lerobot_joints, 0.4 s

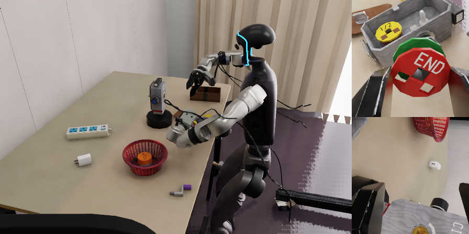R joints -73 -66 66 14 -7 -55 22, 298 -34 170, 15 86 -49, 14 47 87, 53. L joints -53 74 -79 25 -68 -52 -76, 228 150 98, -5 -93 -38, -95 16 -26, 38. Camera -97 1120 756, 32 -80 -51, -93 -37 0
{"right_j1.pos": -73.0, "right_j2.pos": -66.4, "right_j3.pos": 65.6, "right_j4.pos": 14.3, "right_j5.pos": -7.2, "right_j6.pos": -55.4, "right_j7.pos": 21.9, "right_grip.pos": 64, "left_j1.pos": -53.3, "left_j2.pos": 73.9, "left_j3.pos": -79.1, "left_j4.pos": 25.0, "left_j5.pos": -67.8, "left_j6.pos": -52.2, "left_j7.pos": -76.4, "left_grip.pos": 47}

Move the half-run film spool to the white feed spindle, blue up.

{"right_j1.pos": -87.4, "right_j2.pos": -57.9, "right_j3.pos": 74.5, "right_j4.pos": 14.3, "right_j5.pos": 4.9, "right_j6.pos": -44.3, "right_j7.pos": 48.1, "right_grip.pos": 65, "left_j1.pos": -53.0, "left_j2.pos": 74.3, "left_j3.pos": -78.4, "left_j4.pos": 25.1, "left_j5.pos": -67.4, "left_j6.pos": -51.6, "left_j7.pos": -76.7, "left_grip.pos": 0}
